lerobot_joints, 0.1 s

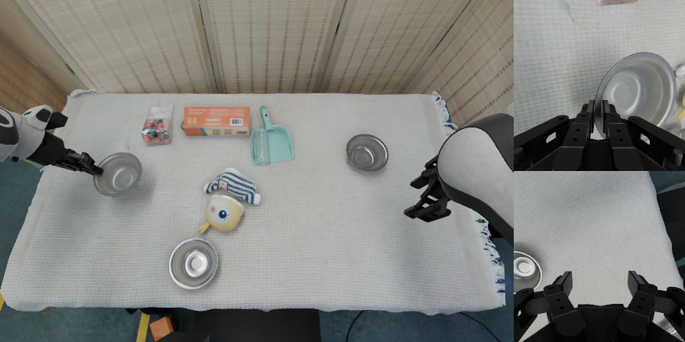R joints -5 -12 -4 -135 5 118 57, 445 -303 266, -8 11 -99, -91 39 11, 65. L joints 17 23 14 -111 -27 117 5, 516 483 133, -2 -38 -93, -4 -92 38, 9. Camera 266 12 788, 39 3 -92, 6 -100 -1
{"right_j1.pos": -4.8, "right_j2.pos": -11.7, "right_j3.pos": -4.1, "right_j4.pos": -134.7, "right_j5.pos": 5.0, "right_j6.pos": 117.5, "right_j7.pos": 57.0, "right_grip.pos": 77, "left_j1.pos": 17.5, "left_j2.pos": 23.3, "left_j3.pos": 14.3, "left_j4.pos": -110.7, "left_j5.pos": -27.1, "left_j6.pos": 117.3, "left_j7.pos": 5.0, "left_grip.pos": 11}

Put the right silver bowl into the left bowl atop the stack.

{"right_j1.pos": -5.8, "right_j2.pos": -2.8, "right_j3.pos": -5.0, "right_j4.pos": -126.6, "right_j5.pos": 7.2, "right_j6.pos": 116.3, "right_j7.pos": 59.9, "right_grip.pos": 70, "left_j1.pos": 14.8, "left_j2.pos": 15.9, "left_j3.pos": 13.6, "left_j4.pos": -121.6, "left_j5.pos": -25.0, "left_j6.pos": 120.6, "left_j7.pos": 7.2, "left_grip.pos": 0}
